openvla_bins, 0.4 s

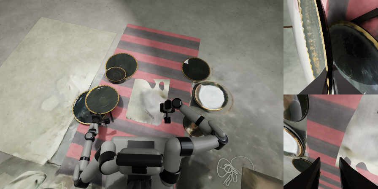R 209 115 1173, 32 24 92, -95 5 31, 28. L -359 158 1315, 7 -57 82, -4 82 58, 6. Camera 1389, 0 -43 -90

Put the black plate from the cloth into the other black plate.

140 142 144 121 146 123 80 92 140 122 128 120 113 0
